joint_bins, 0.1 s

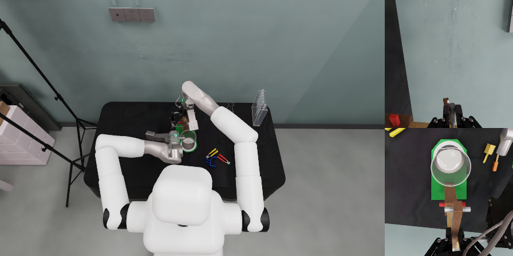R joints 103 -2 -110 -42 -4 -60 63, 564 15 241, 20 7 -98, -22 98 2, 10. L joints -88 22 117 -101 106 -65 -74, 581 94 224, 98 11 -14, 14 2 99, 10. Camera -128 -15 1243, 52 0 -85, 2 -100 2

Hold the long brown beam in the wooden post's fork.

128 128 128 128 128 128 128 0 128 127 128 129 128 128 128 0
